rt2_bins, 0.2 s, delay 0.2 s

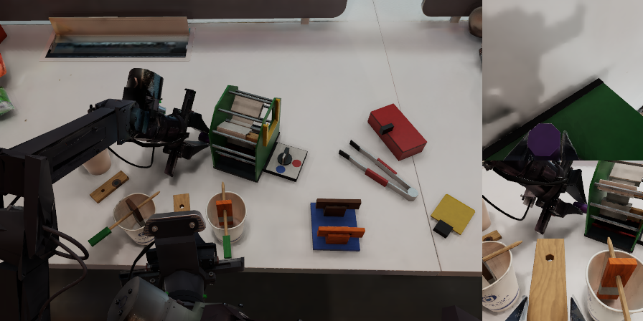R 269 127 134, 91 16 -38, 15 -99 -5, 26. L 526 121 42, 37 -58 -72, 74 -28 61, 18. Camera 8 8 711, 57 5 -82, 4 -100 -4

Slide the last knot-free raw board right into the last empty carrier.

0 129 111 138 146 141 140 255 137 124 127 128 128 128 240
